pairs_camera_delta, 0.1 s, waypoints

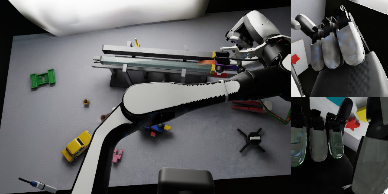R 606 -14 685, -21 42 88, -48 74 -47, 29, tips 48 101 69, 50 47 74, 23 76 8, 36 74 -7, 49 74 -22. L 246 -116 684, 8 29 95, 13 -95 28, 10, tips 27 -97 62, 26 -60 64, 13 -81 2, 28 -79 -10, 44 -78 -23. Camera 852, -11 -29 -95

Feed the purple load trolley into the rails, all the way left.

R: position x=+0 y=+0 z=+0 rotation rx=-0.6 ry=+0.1 rz=+0.1 grip=+6 thumb thumb_x=+0 thumb_y=-1 thumb_z=+0 index index_x=+0 index_y=+1 index_z=+0 | L: position x=-13 y=-2 z=+1 rotation rx=-0.3 ry=+0.1 rz=-0.4 grip=-10 thumb thumb_x=+0 thumb_y=+0 thumb_z=+0 ring ring_x=+0 ring_y=+0 ring_z=+0
